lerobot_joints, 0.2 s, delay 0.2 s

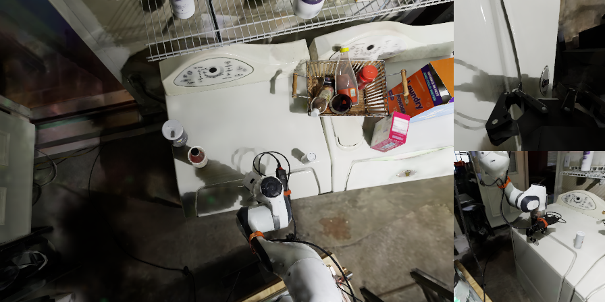R joints -3 14 -6 -133 3 146 -84, 509 -87 -38, -2 1 -100, -96 29 2, 88. Camera 529 60 1134, 18 -9 -98, -42 -91 0
{"j1.pos": -3.5, "j2.pos": 13.8, "j3.pos": -6.0, "j4.pos": -132.9, "j5.pos": 3.5, "j6.pos": 145.7, "j7.pos": -84.5, "grip.pos": 100}

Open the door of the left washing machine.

{"j1.pos": -2.2, "j2.pos": 2.6, "j3.pos": -6.7, "j4.pos": -148.7, "j5.pos": 1.1, "j6.pos": 151.6, "j7.pos": -67.8, "grip.pos": 99}
